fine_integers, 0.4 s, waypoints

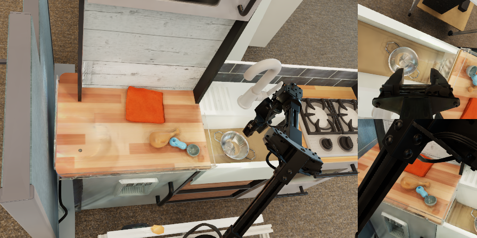R 325 -210 193, -21 21 -95, -37 88 28, 49. Camera -14 250 876, 44 -30 -84, -10 -95 29
32481,-21011,19348,6090,-28913,-3818,4854

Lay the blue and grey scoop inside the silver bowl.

28909,-4680,20323,9640,-26611,1176,4940
